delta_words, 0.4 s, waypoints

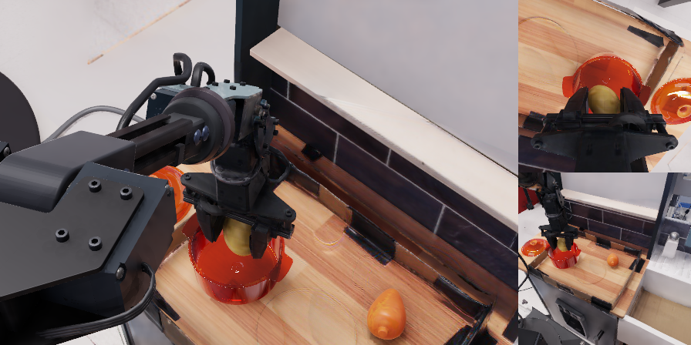R -18 535 356, 1 100 1, -92 0 40, 34. Camera 597, 0 79 62, 100 0 0

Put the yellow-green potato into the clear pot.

R left 1 down 19 tipnear 1 close 19
